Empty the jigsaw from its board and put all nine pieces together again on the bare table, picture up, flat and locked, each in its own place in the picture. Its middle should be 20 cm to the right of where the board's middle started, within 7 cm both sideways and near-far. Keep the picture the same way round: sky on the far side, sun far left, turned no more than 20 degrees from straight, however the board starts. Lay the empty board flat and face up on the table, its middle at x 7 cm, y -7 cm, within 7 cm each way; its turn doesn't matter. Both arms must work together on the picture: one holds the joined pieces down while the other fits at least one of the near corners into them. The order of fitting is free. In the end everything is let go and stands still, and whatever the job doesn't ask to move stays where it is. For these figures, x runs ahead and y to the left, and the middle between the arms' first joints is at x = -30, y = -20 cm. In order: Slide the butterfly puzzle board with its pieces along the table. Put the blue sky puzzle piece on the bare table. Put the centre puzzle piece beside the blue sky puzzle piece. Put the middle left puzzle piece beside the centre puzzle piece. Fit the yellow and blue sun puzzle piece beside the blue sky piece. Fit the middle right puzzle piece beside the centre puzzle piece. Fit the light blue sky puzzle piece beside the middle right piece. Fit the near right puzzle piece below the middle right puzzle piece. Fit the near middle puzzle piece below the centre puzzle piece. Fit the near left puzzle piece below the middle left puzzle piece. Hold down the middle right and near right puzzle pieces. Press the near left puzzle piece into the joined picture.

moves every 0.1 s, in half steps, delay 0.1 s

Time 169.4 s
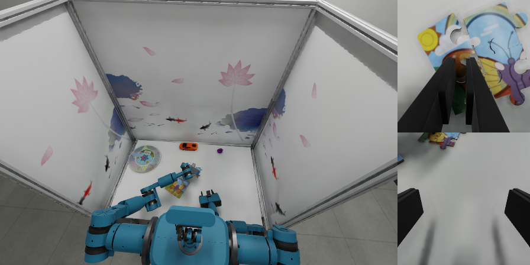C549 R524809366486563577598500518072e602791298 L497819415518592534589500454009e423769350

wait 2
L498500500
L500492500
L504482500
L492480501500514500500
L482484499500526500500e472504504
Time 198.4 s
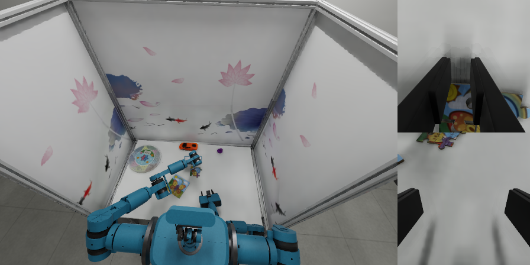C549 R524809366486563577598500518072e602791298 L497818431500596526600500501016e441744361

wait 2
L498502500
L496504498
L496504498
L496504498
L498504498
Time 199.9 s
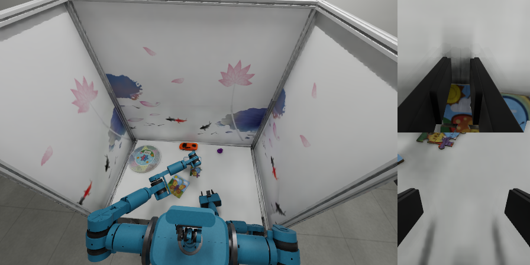C549 R524809366486563577598500518072e602791298 L496820430500597526600500501016e440746360

hold
hold
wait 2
L498500498
L498500496500502500500
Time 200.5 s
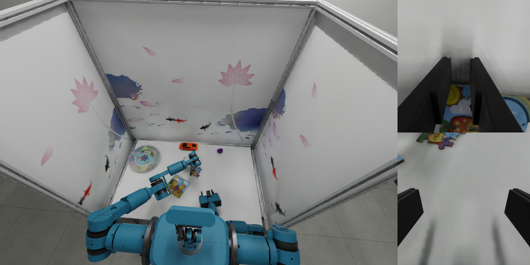C549 R524809366486563577598500518072e602791298 L496820430500597526600499501016e440746360

L500502496
L498502496500502500500
L498500496500504500500
L500502496
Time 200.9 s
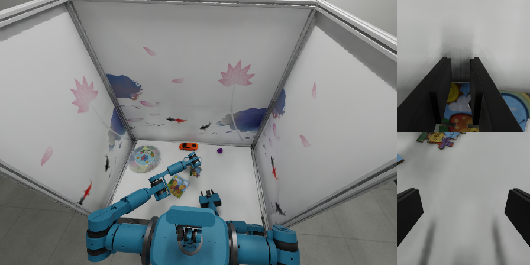C549 R524809366486563577598500518072e602791298 L496820430501596526600499499016e439747360

L502502496500504500500
L500500496
L500500496500502500500
L500502494500504500500
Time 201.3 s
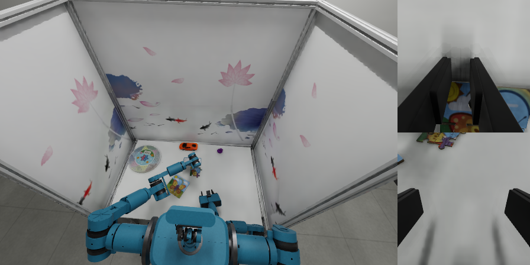C549 R524809366486563577598500518072e602791298 L496821429501596527600499496016e438748360

L500500494
hold
hold
hold
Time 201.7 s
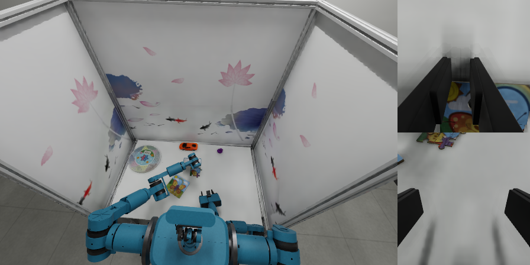C549 R524809366486563577598500518072e602791298 L496820428502596527600500496016e437748360

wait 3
L502498502
L504496504
L500488504500502500514
L496482502500502500514
L508486493502502500540
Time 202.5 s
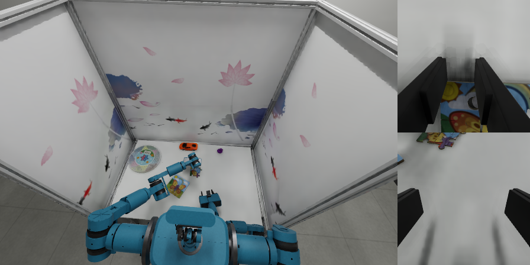C549 R524809366486563577598500518072e602791298 L496819428502596526600500495029e437748360

L515494489506502500536
L517498487506502500523
L515498487504502500507
L513498489504502500500
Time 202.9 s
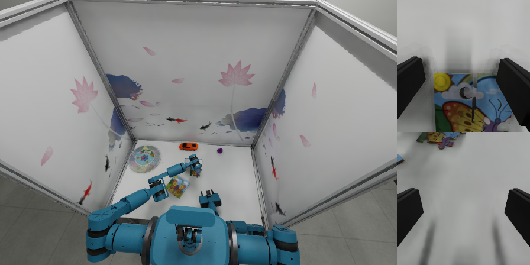C549 R524809366486563577598500518072e602791298 L499817426502595530600500493065e437750359

L511498491504502500500
L508500493e507516487
L508498493502500500500e509514485
L511498491
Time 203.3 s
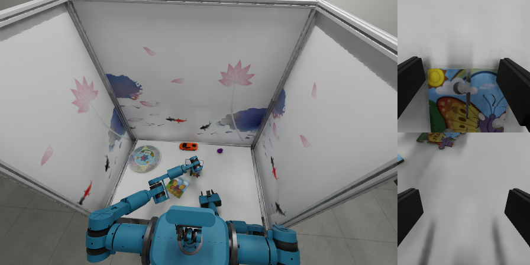C549 R524809366486563577598500518072e602791298 L501817424502595532600500492065e438753357

L510498493504500500500
L508498493
L508498493
L508498495502502500500
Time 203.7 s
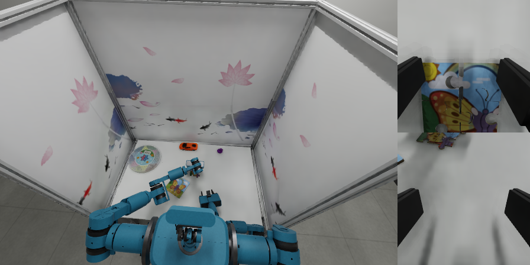C549 R524809366486563577598500518072e602791298 L503817423502594534600500493065e439754356

L508498495
L506498496
L504498496502500500500
L504498498e503512490
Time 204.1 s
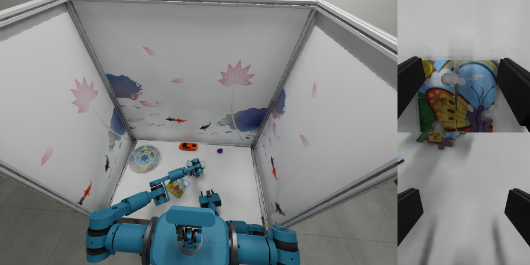C549 R524809366486563577598500518072e602791298 L504816422503594535600500492065e439754355

L506500498
L506500496502500498500
L504498498
L504500496
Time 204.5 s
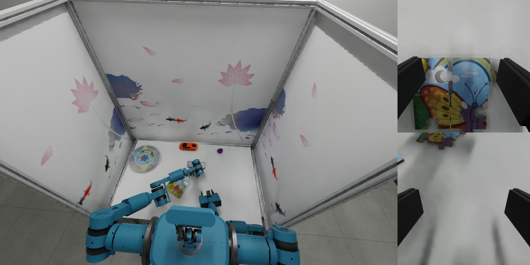C549 R524809366486563577598500518072e602791298 L505816422504593536600499491065e440756354

L504500496
L504500498
L504498498502502500500
L504498498
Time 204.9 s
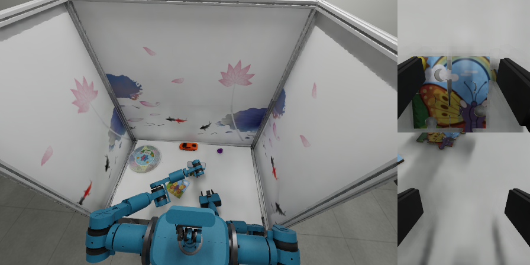C549 R524809366486563577598500518072e602791298 L506816421504593537600500491065e440756353

L502500498
L504498498
hold
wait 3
L500500502502500500478
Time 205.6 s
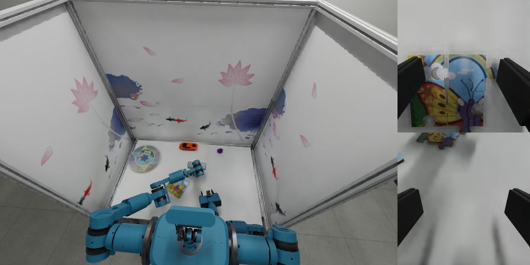C549 R524809366486563577598500518072e602791298 L506816421504593537600500491065e440756353

L500502506502500500478
L498504506500500500489
L498504504
L498502506
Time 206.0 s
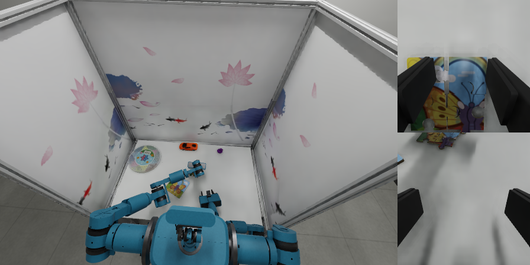C549 R524809366486563577598500518072e602791298 L506816422504593538600500491045e440756353

L498502506
hold
L500502502
L502504500
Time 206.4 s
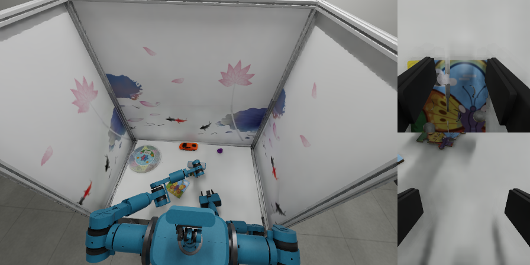C549 R524809366486563577598500518072e602791298 L506817422504593538600500491044e440756353

L502504500
L502504500
L502504500
L502504500
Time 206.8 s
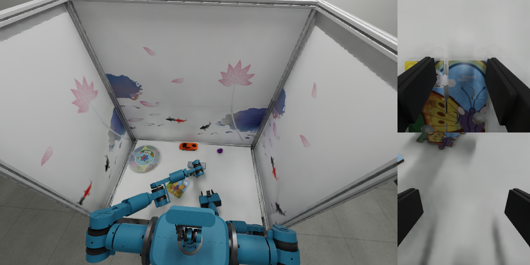C549 R524809366486563577598500518072e602791298 L506817422504593538600500491044e440756353

L502504500
hold
hold
hold
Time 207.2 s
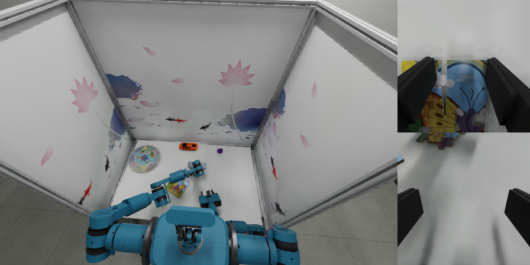C549 R524809366486563577598500518072e602791298 L506818422504593538600500491044e441756353

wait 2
L500500500500500500467
L500500500500500500467
L500500500500500500480
L502500500500500500494
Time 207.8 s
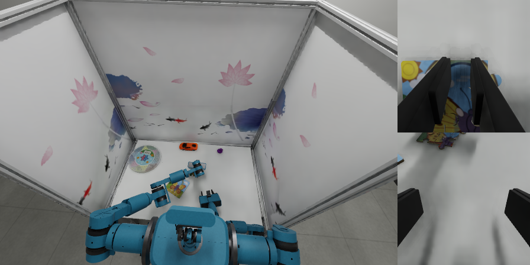C549 R524809366486563577598500518072e602791298 L506818422504593538600500491015e441756353

hold
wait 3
L502502498
L504506498
L506506498
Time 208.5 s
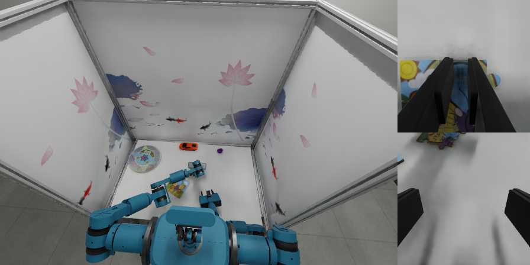C549 R524809366486563577598500518072e602791298 L507819422504593538600500491012e441756353

L506504498
L506504500
hold
L500502500
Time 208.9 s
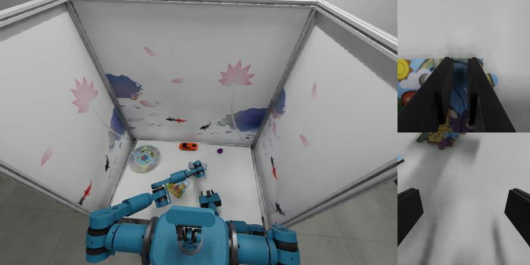C549 R524809366486563577598500518072e602791298 L508819422504593538600500491012e442756353

L500504500
L500504500
L498502500
L496502500
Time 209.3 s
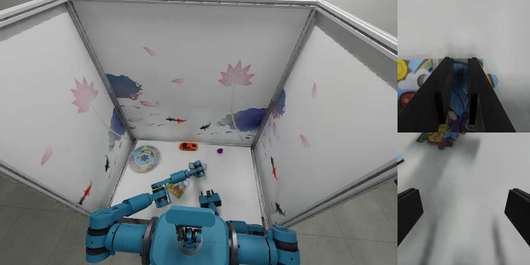C549 R524809366486563577598500518072e602791298 L508820422504593538600500491012e442756352

L496502500
L496500500e504504494
L496500500
L496502500
L496500500
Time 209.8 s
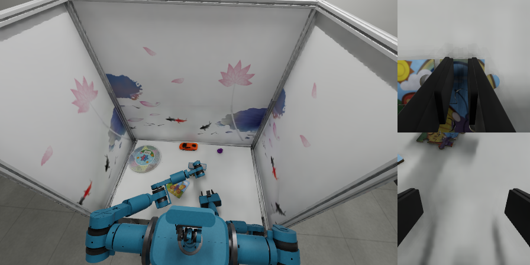C549 R524809366486563577598500518072e602791298 L507820422504592538600500491012e442757352

L496502498
L496502500
hold
hold
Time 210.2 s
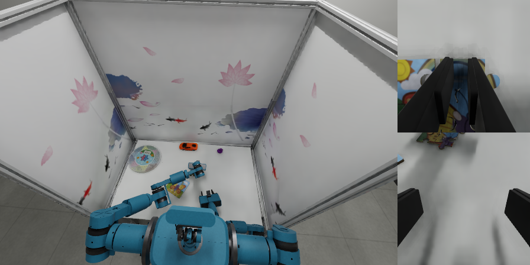C549 R524809366486563577598500518072e602791298 L507820422504592538600500491012e441758352

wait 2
L502498500
L504496500
L504490500
L502486500
L495486492500500500540
L491484485500500500540
L489484481500500500540
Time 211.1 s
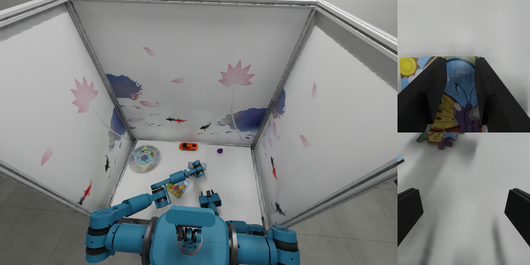C549 R524809366486563577598500518072e602791298 L506816420504593538600500490048e440758352

L489484481500500500531
L489484481500500500516
L493490490
L495490490
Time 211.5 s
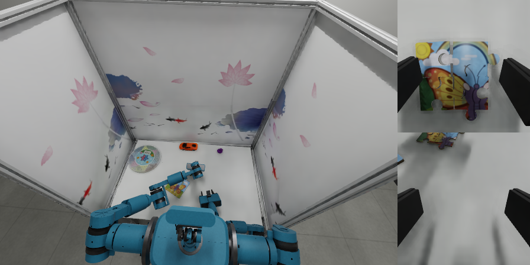C549 R524809366486563577598500518072e602791298 L504813416504593538600500490071e437761351

L491484485
L491482483
L491482483
L493482483
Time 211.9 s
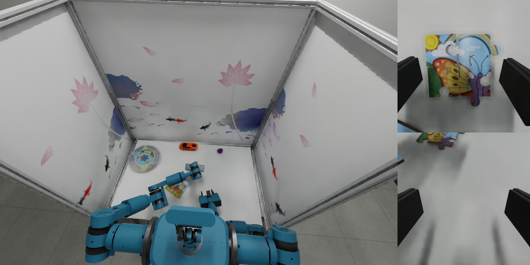C549 R524809366486563577598500518072e602791298 L502810413504593538600500490071e436762351

L495490488
L500496496
hold
hold
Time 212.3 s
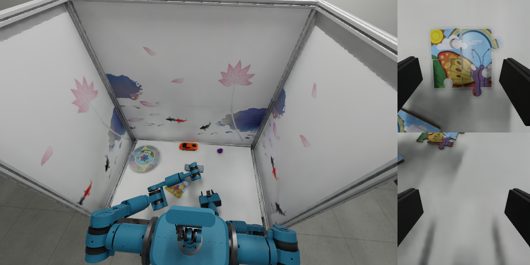C549 R524809366486563577598500518072e602791298 L501808412504593538600500490071e435763351

hold
L490502507500500500460
L481504515498500500460
L479506518498498500460
L479504520500498500463
